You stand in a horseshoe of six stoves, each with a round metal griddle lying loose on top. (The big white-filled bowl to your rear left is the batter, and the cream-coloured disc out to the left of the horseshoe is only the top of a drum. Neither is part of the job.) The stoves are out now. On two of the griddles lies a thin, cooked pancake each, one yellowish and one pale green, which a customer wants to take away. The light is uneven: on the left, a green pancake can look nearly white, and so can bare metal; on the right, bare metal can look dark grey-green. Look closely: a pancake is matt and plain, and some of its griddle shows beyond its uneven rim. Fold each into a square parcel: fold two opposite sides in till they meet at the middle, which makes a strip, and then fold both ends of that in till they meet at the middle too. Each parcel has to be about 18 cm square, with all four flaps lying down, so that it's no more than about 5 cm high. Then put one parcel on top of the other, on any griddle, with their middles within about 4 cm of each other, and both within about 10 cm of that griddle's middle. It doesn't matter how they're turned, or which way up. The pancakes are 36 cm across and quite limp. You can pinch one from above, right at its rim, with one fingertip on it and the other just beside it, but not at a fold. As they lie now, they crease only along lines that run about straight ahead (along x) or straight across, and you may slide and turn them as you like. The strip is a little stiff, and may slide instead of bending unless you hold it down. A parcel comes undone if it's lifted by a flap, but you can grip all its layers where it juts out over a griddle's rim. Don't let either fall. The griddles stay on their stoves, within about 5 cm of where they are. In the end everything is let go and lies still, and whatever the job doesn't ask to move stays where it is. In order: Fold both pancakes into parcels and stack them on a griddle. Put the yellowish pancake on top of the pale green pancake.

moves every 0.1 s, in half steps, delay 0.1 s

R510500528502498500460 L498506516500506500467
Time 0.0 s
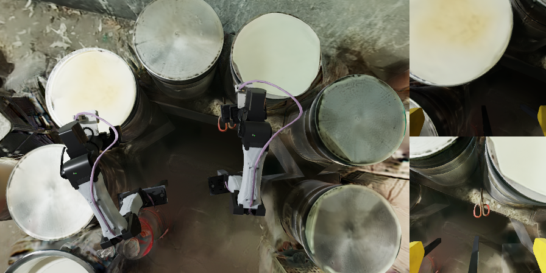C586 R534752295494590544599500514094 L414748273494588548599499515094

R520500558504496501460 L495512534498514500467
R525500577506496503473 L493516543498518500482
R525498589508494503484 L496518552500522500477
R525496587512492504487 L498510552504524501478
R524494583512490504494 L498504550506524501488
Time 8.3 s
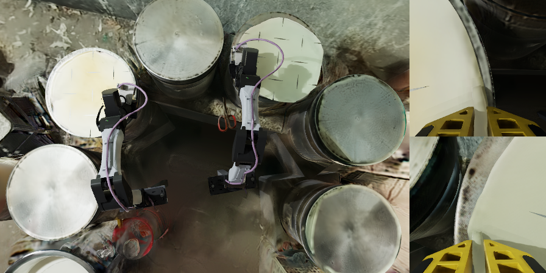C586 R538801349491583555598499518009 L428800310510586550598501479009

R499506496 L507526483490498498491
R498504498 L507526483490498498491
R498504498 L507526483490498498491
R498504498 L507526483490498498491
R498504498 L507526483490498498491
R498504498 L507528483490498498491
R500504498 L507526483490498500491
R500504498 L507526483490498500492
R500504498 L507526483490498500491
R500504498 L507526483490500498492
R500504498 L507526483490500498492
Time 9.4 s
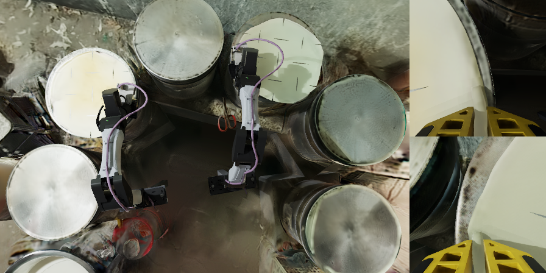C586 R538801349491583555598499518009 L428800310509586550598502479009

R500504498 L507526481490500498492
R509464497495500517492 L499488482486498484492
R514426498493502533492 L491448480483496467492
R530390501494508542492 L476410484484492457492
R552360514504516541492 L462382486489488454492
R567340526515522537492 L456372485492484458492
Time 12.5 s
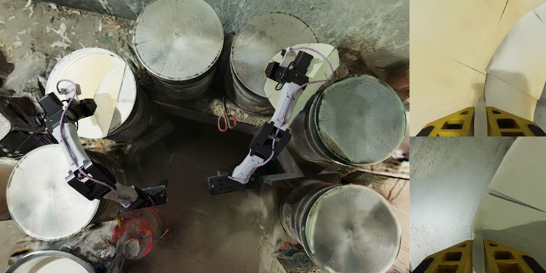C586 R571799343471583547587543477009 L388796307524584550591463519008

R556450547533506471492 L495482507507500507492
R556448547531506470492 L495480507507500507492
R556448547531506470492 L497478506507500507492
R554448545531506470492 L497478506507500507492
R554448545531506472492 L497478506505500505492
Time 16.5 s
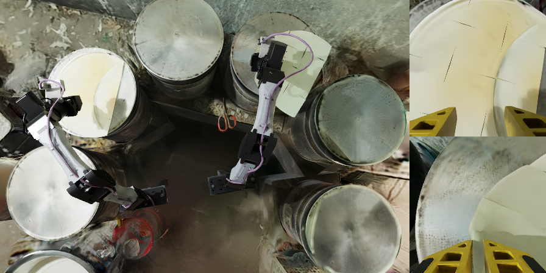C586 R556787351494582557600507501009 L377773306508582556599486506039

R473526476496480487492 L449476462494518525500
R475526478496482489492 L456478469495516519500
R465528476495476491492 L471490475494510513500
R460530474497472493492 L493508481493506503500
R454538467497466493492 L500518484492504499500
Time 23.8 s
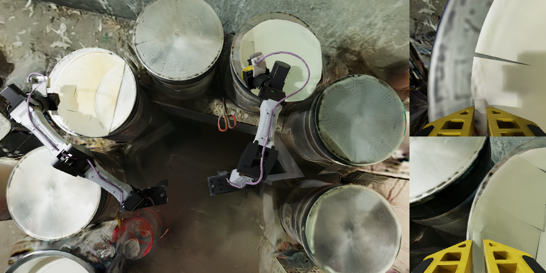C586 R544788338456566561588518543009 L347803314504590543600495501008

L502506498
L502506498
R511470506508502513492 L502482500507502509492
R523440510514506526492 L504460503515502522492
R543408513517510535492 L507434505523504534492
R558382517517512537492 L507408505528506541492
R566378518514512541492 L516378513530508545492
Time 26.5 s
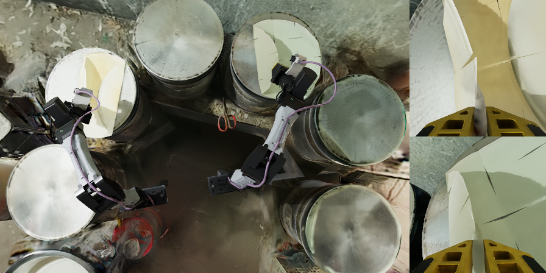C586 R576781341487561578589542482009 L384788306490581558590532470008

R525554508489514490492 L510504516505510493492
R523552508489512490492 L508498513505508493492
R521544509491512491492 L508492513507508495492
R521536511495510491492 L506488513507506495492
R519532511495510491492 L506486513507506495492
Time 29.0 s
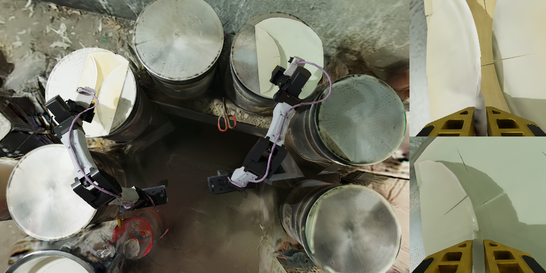C586 R580794342499568573589533470008 L387794308502582558590523464008

L500504498
L500504498
L500504498
L500504498
L500504498
L500504498
L495504503498516500492
L489504508498532498492
L486504514498546498492
L488518514497554493492
L501528508493558491492
L507528505493560491492
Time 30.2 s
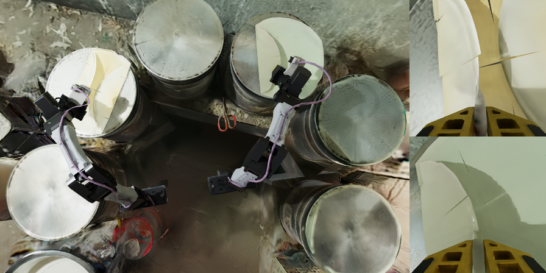C586 R580793342499568573589533470008 L381791311510581558581528448008

L510526502494562489492
L512524500494562489492
R498500500500500502532 L517526493492546487532
R498502500500500502532 L527528484490530486532
R498500500500500502524 L532526479490516484524
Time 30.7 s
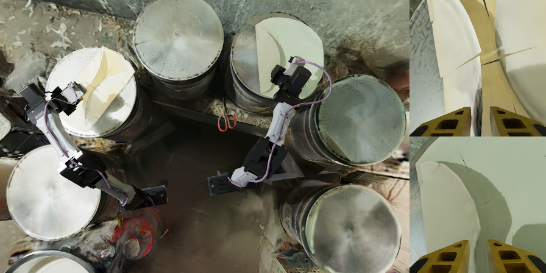C586 R580793342499568573589533470027 L378791315526581553560530426027

L524522486492508487500
L518520491494504487500
L515520492494504487500
L513520494494502489500
R503492496498500498500 L511502492496484489500
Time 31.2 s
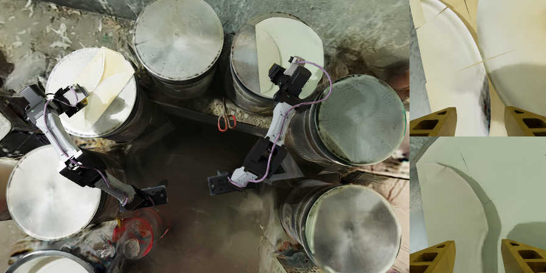C586 R580793342499568573589534470039 L380792313530581550557527422039

R507482495497498495500 L508478489500466490500
R509470493495496493500 L508458487501452492500
R511464492493496491500 L503430490507444497500
R512466488491496491500 L496418497512440502500
R515472484489496490500 L494428497510438503500
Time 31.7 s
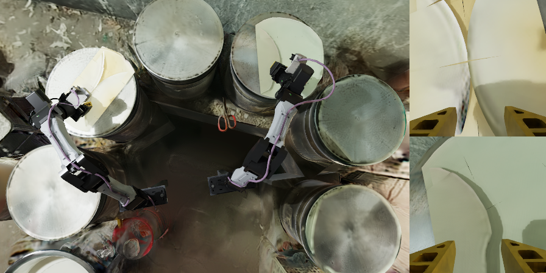C586 R581788343498569573590533471039 L384792309529580552573516434039

R517476480490496488500 L495444495506436501500
R519478479488496488500 L495454495504436501500
R522482477486496486500 L497456495504436501500
R524482477486496486500 L493454493506436501500
R526486478486496486500 L491454491508434503500
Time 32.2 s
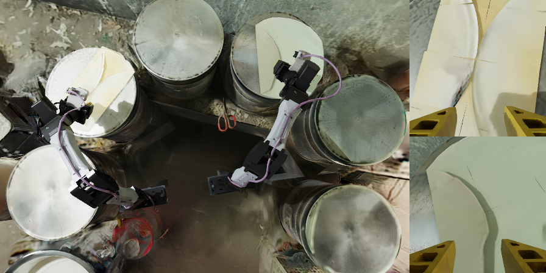C586 R583781342499571570592528473039 L386785306514580559592512462039

R526492476484496487500 L492454489508432503500
R526494476484496487500 L492456489508432503500
R524494475484496485500 L492456489508432503500
R524496475484496485500 L490458486510432503500
R524496475484496485500 L491460482510430503500
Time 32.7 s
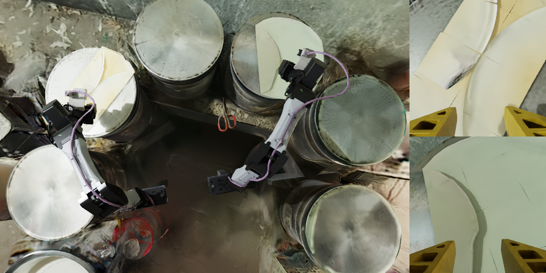C586 R586776340501575567595521475039 L389781302496580559600508495039

R526496476486496486500 L489460480510430503500
R526496476486496486500 L487456480510430503500
R526494476484496487500 L487458480510428503500
R526492478484496487500 L490460474510428503500
R526494476484496487500 L493462469508428503500
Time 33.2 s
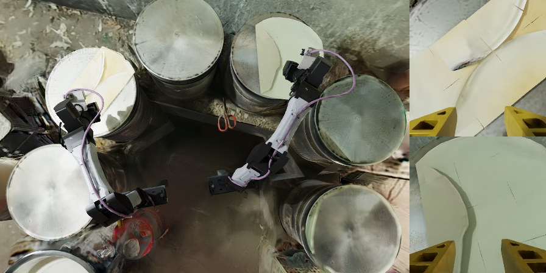C586 R590773338504578563596514477039 L391777299478581555595505530039

R524496473484496487500 L493462467508428501500
R525498471484496487500 L491462464508428503500
R524496473484496485500 L491456466510428503500
R524496473484496487500 L491446468511428506500
R524496475484496487500 L489442468511426506500
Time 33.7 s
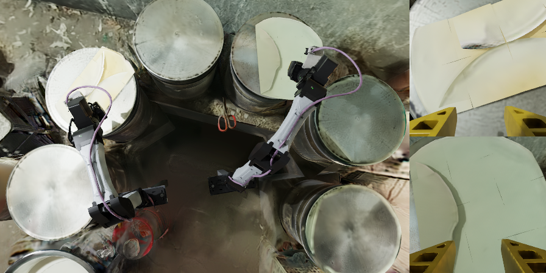C586 R593769336507580559598507479039 L394776295465584543579502561039

R519502479485496490500 L486452474511444508500
R513510480487498492500 L481468479509460509500
R507514481491498495500 L480484485504474511500
R508512485492500497500 L483484491504482513500
R508510487492500497500 L484482496504486513500
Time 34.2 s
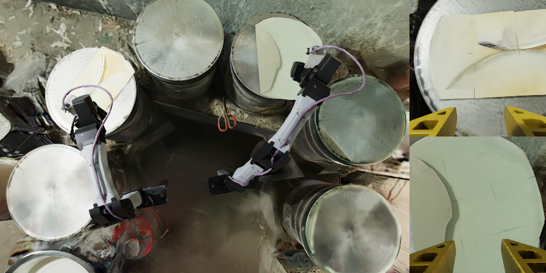C586 R595768335509582556598503481039 L394771291458583535563499577039

R508510487492500497500 L484482498504488513500
R507508491494500497500 L486482500504492511500
R507506495 L488484500505494509500
R504502499 L491486503505496507500
L495488503505498505500
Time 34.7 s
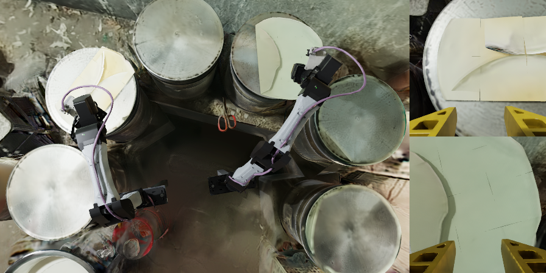C586 R596769333510584554598501481039 L393771290453582533559502580039

L499490504
L500494502
L502494500
L502496498
L502496498
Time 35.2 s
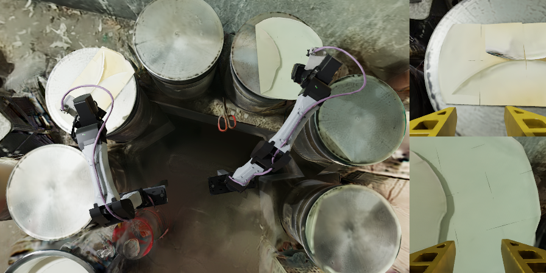C586 R596769333510584553598501481039 L392770291451580534559502581039

hold
hold
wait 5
R523514510504498499500 L481518493
R548530519506496499500 L462534484502500502500
R566542528510494500500 L448548480
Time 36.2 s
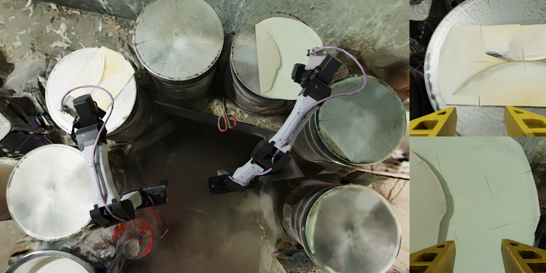C586 R597770333510584554598500481039 L391770291451580535559501581039

R573546536512490498500 L437552476501500504500
R571542539514488498500 L435546486505502507500
R564530544517484496500 L437544490507504507500
R564526546519484495500 L438544493509504507500
R564530542519484497500 L438546495509504507500
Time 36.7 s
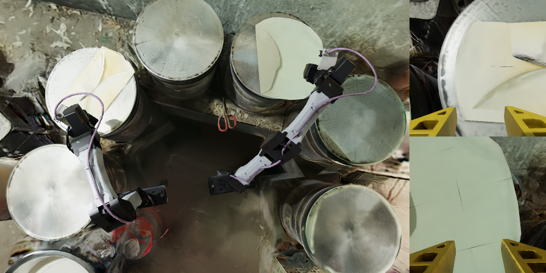C586 R613781338509582557599501483039 L380780285448579533557503582039

R563534540517484496500 L442546495509504507500
R556544541514486498500 L448550498507504507500
R546552541512486498500 L453556503505504505500
R534554540512488500500 L461560506503504505500
R520538529510490500500 L471552506
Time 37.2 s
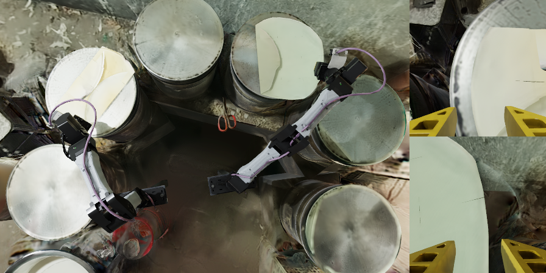C586 R626791345507578562599501488039 L371788282445575536556501583039

R509532524508492499500 L481550505
R501524520508494499500 L485546508
R499526522508494499500 L487550506
R495538519504494501500 L488552502
R493536517504496501500 L490546498
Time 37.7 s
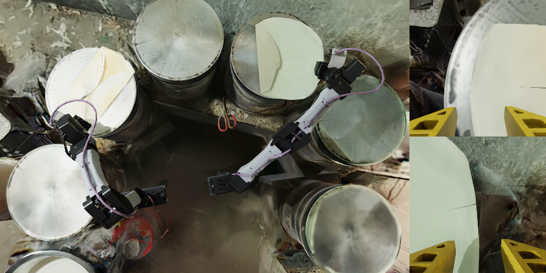C586 R628797348506576565600500490039 L368795283444574538557501582039

R492534515 L490540498
R492534511 L492538497
R491534507 L495540495
R490540500495498503500 L495542493
R488544496493500505500 L495540493
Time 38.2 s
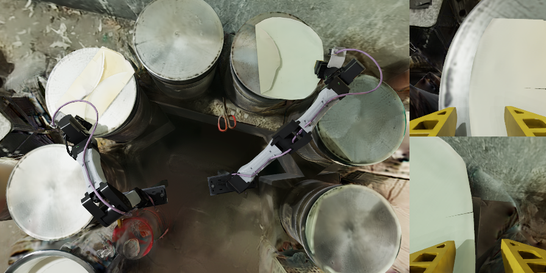C586 R629799350506573568600499492039 L368798284444573538557501582039

R488544496491500505460 L495536495499500496460
R489544494491500505460 L495530495499500496460
R491544491489502504482 L497528493497500495483
R494546487487502504492 L497528491497500495493
R492544487487502504492 L499530492497500495493
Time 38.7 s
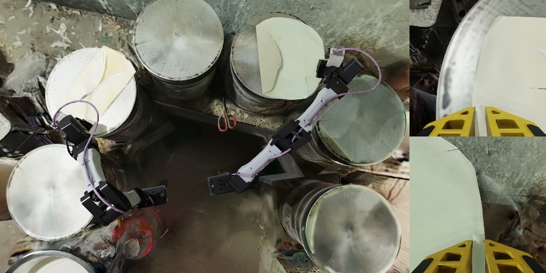C586 R628799351505571570600500494009 L367800284444573539557501582008

R492544489487502504492 L499530492497500495493
R492544487489502504492 L499526492495500495493
R494542485489502506492 L501524492495500495493
R496542485487502506492 L503520490495500495493
R494542487487502506492 L503514490494500497493
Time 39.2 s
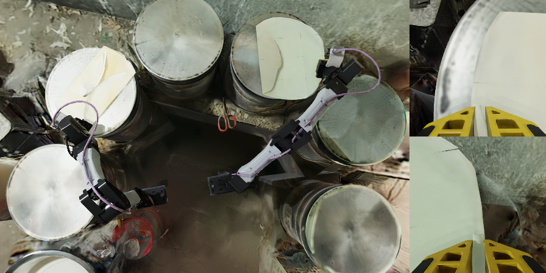C586 R628799351505571570600499494009 L367801284444573539557500582008

R494540487487502506492 L505512491494500497493
R494540487487502506492 L505512493494500497493
R496538487489502506492 L505512493494500497493
R496536487489502506492 L505512493494500497493
R496536487489502506492 L505512493494500497493
R496538489489502506492 L505512493
R496536489489502506492 L503510492
R496538489489502506492 L503508494
R496538489489502506492 L503508494
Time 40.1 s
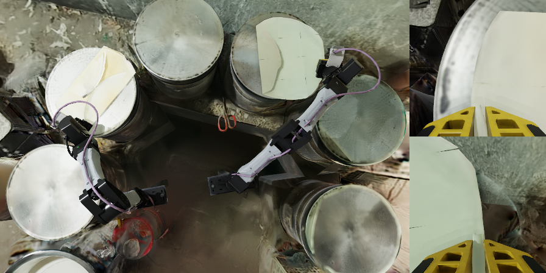C586 R628799352505571570600499493008 L367802284444573539557500582008

R496536489489502504492 L503508494
R496536489489502504492 L503508494
R496538487489502504492 L503508494
R496538487489502504492 L503508494
R498536488489502504492 L503508494
R496538487489502504492 L503508494
R496536487489502504492 L503508494
R496538487489502504492 L503508494
R492510487493502495492 L503464494487500506493
R486482488498500484492 L501420494476500512493
R478454486500500476492 L500380498467500519493
R470428487502498472492 L497344506469502528493
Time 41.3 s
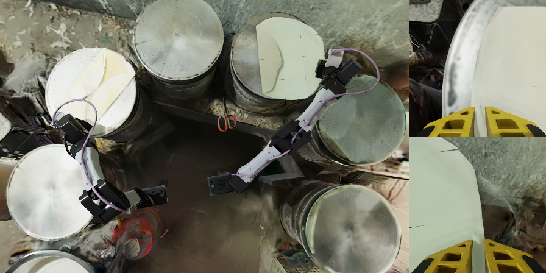C586 R628799351510571570600494493009 L367800282445578531558509581007

R473434490503496480492 L491358521488502528493
R468408497510494477492 L490348529493502531493
R463382502516492474492 L493342529493502533493
R467382505517492478492 L490356537501502531493
R462358512520490475492 L499346548505504531493
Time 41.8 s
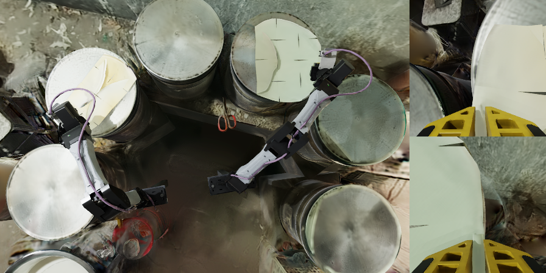C586 R623798347516574565599484493009 L369783282440578514559532574007

R477360521526492476492 L497384536508500526493
R469336519529492472492 L503364549508502528493
R475338520532492475492 L500384542514500524493
R483346522532492477492 L494396538521500523493
R472340522533490471492 L509388550519500523493
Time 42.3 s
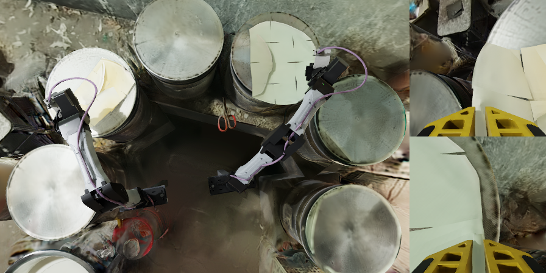C586 R618793346520575563598479495009 L371771286435576508559543568007

R477354521533490473492 L507398550521500521493
R481360521532490475492 L502400551527500522493
R472338526535490467492 L514390553523498524493
R480344525537492469492 L509396548525496522493
R482350526536492473492 L503402549529496521493
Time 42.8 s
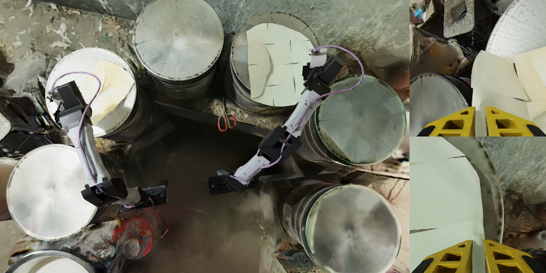C586 R615791345522575562597474497009 L374766289433575505560549563007

R493354529538492477492 L500426526530496517493
R484356526536492473492 L509422544528498518493
R468352523537490469492 L523408574527498520493
R468352523537490471492 L519410572531498521493
R476350527538490474492 L514424553532498517493
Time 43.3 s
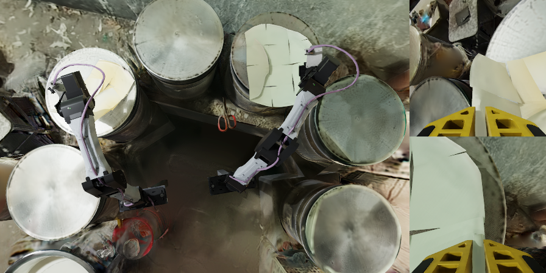C586 R610788345526574562595468499009 L377760297430572504559554560007

R492354527540492478492 L501434518530494515493
R485360522538490475492 L507422535530494517493
R464362521536488473492 L522426566534496517493
R466360521536488475492 L520432566536498516493
R474358526538488477492 L519444547532498513493
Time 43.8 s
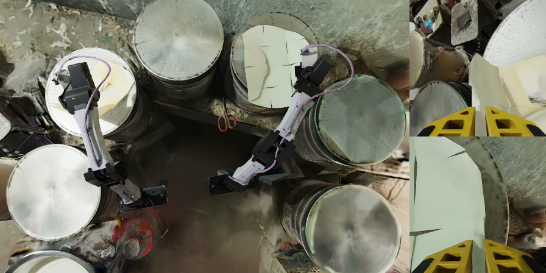C586 R607786345528573563593463501009 L381758302429570503558557559007

R470360526540488476492 L523448550533498511493
R462368521538486475492 L529446565536498514493
R446384520536484479492 L530474571537498512493
R442392523535480485492 L532504566535500511493
R444404524534480489492 L524516554537500510493
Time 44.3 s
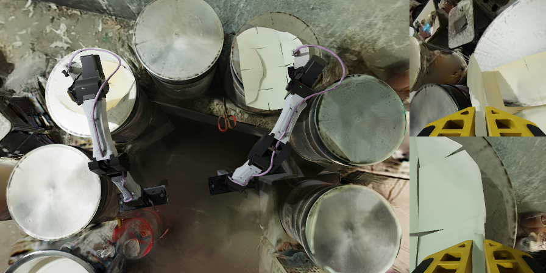C586 R600785344528571565591459505009 L387761308428570502559559556007

R452422523531480495492 L509520548543500511493
R454434525531480499492 L501508545553500510493
R455434528530480503492 L497488546559500511493
R457436532532480505492 L496480552568500508493
R460440534533482509492 L495486556568500502493
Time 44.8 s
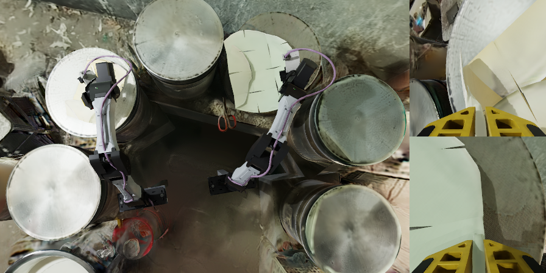C586 R594792343523574563592462511009 L389783307429570498560562551007

R462448537531482511492 L496490554567500500493
R462442539531482511492 L497470560563500499493
R459446542532482515492 L494460564563500499493
R459452542532482517492 L494452566563498499493
R457456544531480519492 L497452562561498499493
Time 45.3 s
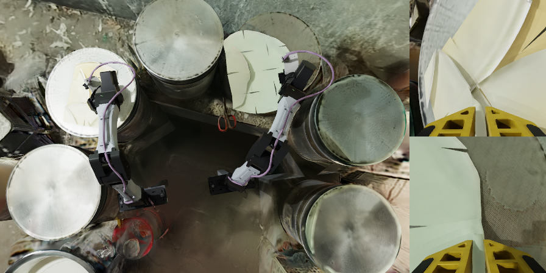C586 R593796341522576562593464511009 L390795306431573504562555556007

R455452546531480519492 L497448562559498501493
R453448545531480519492 L497442562557498501493
R461444541530484515492 L497438562557498501493
R472442538529488510492 L499440562555498500493
R476444537527488508492 L501446561553498500493
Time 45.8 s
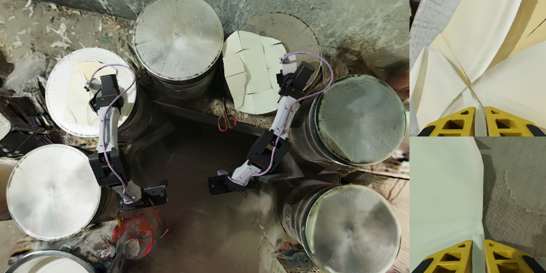C586 R590800342513576563595472514009 L390800306432573508562551559007

R478448535525490508492 L501452561551498498493
R481450533525490508492 L501456561549500497493
R481450533525490508492 L501456561547500497493
R481448531523490506492 L501454559545500497493
R483448530523490506492 L501454559545500497493
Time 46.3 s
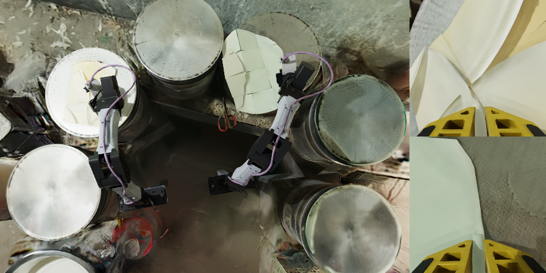C586 R589800343511576564596474514009 L389800306432572511562549561007

R483448530523490506492 L501454557543500496493
R483448530523490506492 L501454557543500496493
R486450528522492503492 L501454557541500496493
R492452525520494501492 L502454553539500498493
R497456520516496498492 L501456545532500501493
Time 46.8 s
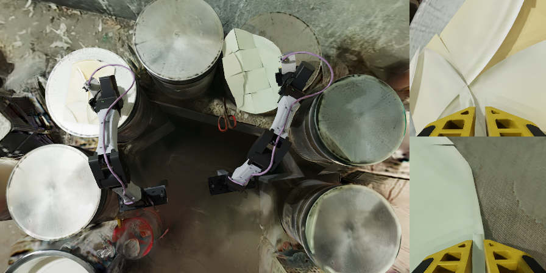C586 R588799345506574567596477516009 L389799308433573515563544564007

R500462514513498496492 L500460538526500504493
R502466510509500495492 L498462528519500505493
R503470507507502495492 L495468519513500506493
R504474503505502495492 L494474511509498507493
R506476503505502497492 L495482507505498507493
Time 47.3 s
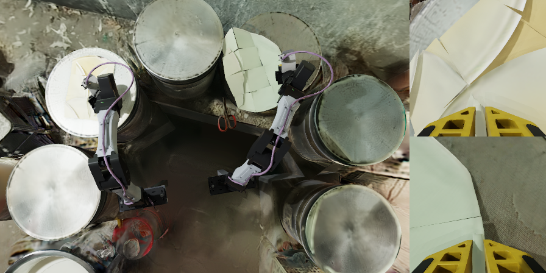C586 R587797346504571571596477517009 L390797312435573523564535569007

R506482501 L493488503
R506492501 L494494497
R506500499 L497496495
R504502499 L499500496
R504502499
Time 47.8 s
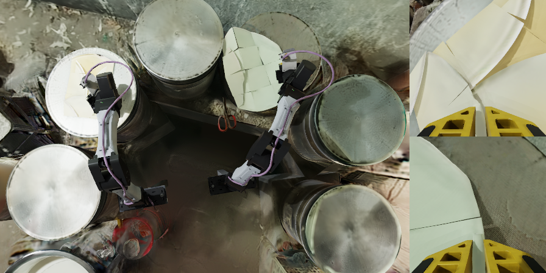C586 R587794347505569572596476516009 L389794313433570524562535570007

R504502499
R504502499
R502504498 L502504498
R502504498 L502504498
R500504498 L502504498
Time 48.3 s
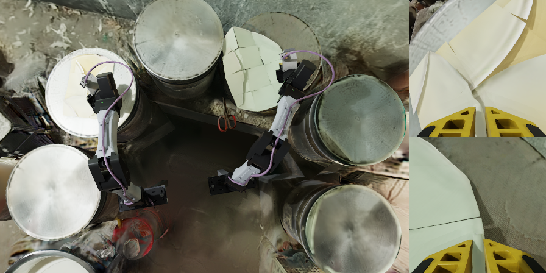C586 R587793347506569572596475516009 L389794313432570524561535571007

R500504498 L502504498
R500504498 L500504498
R500504498 L500504498
R518504501495502505492 L500504498498502498533
R538502506492504511492 L500504498498502498533
R555504510490504515492 L500504498498502498524
R562526507485506522492
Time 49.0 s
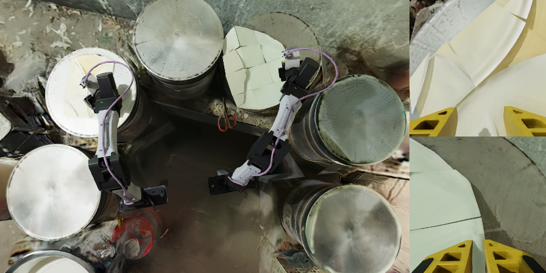C586 R591789349507568573596475514009 L389794313432570524561535570038

R547552497480504525492 L516478502503502494500
R533562493479502529492 L529450507506502489500
R522558491482500528492 L537434512508502485500
R523550495486498526492 L554424516515502482500
R525548496488500526492 L565434512515502478500
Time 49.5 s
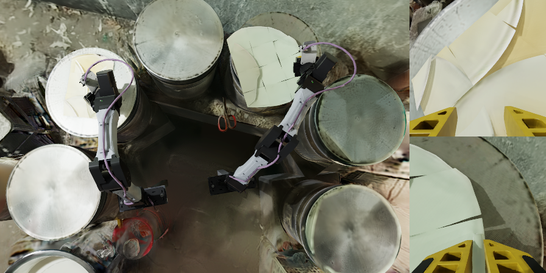C586 R603788351505571570598483510009 L392787315435571526564532570038

R525548498488500524492 L566454506512502477500
R525554496488500524492 L572462507510500475500
R525556498488500526492 L575462510510500473500
R523554497490500525492 L573464509512500474500
R521556495490500523492 L571470509512500476500
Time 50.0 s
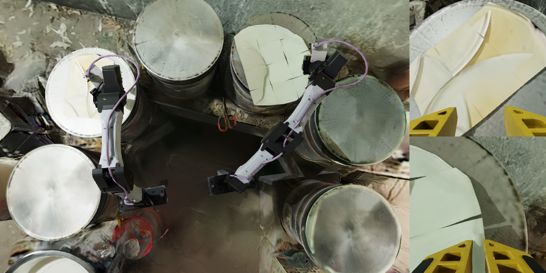C586 R611789353502572569599490507009 L405775318445575535568517571038

R513556492489500521492 L562480505508498477500
R511552494491500519492 L554478506507498479500
R507550495491500517492 L547480507507498483500
R505550495492498515492 L540494506504498484500
R501550494492498513492 L528504504502500488500
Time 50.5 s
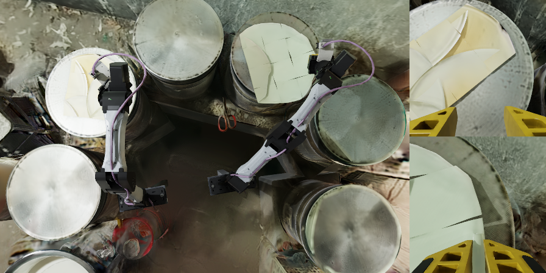C586 R616791354500573568600495505009 L415768320453578541570504571038

R505550497492498513492 L516510502499500492500
R507552495492498513492 L510510503499498494500
R510552498494500513492 L507510505
R511556494492500513492 L507508505
R511554494492500513492 L507508507
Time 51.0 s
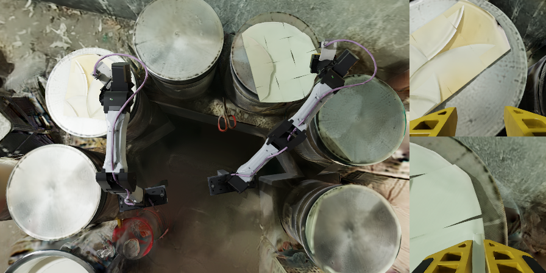C586 R618791354501573568600495504009 L417768319455579541569502572038

R511552496494500511492 L505510505
R505550495494498513492 L503512505
R499550494492498513492 L501514504
R497550495492498511492 L501512504
R493550493492498513492 L500506502
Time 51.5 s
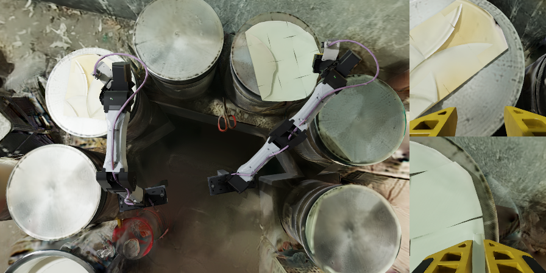C586 R621792355502573568600496502009 L418768320456580541569501572038

R493550493492498513492
R493550493492498513492
R493546493492498511492
R493532495495498507492
R494514497
